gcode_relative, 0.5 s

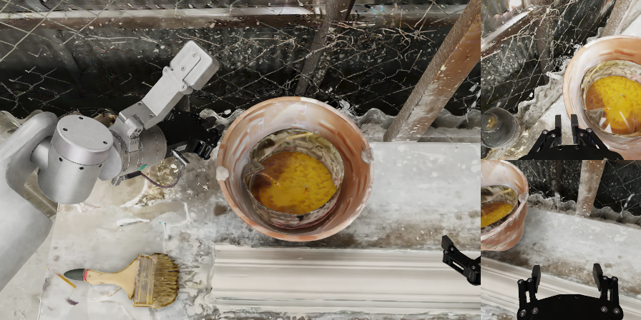R 462 -326 199, 79 20 -58, 26 -97 1, 71. L 634 39 204, 51 -53 -67, -71 -70 1, 12. Camera 298 -3 856, 40 0 -92, 0 -100 0

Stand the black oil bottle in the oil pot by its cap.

T2 G91 G1 X41.7 Y53.9 Z-3.4 A-4.0 B-5.5 C8.5 S11.7
